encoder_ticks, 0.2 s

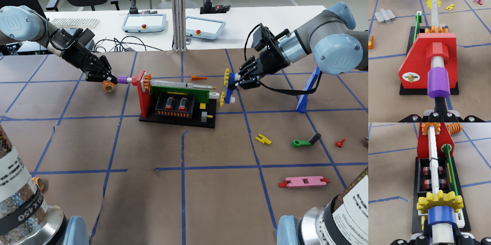R joints 76 -83 119 -124 -45 -95, 523 -172 171, 13 70 -71, 98 -18 0, 28. L joints -73 -117 -93 -88 49 -231, 593 234 144, -14 -73 -67, -98 19 0, 0. Camera -16 -11 612, 65 0 -76, -2 -100 -2
2911,1105,3402,640,1537,963,28,1219,722,991,1042,2606,-580,0

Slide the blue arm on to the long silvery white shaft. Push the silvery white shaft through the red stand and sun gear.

2911,1105,3402,640,1537,963,0,1214,725,987,1047,2603,-584,0
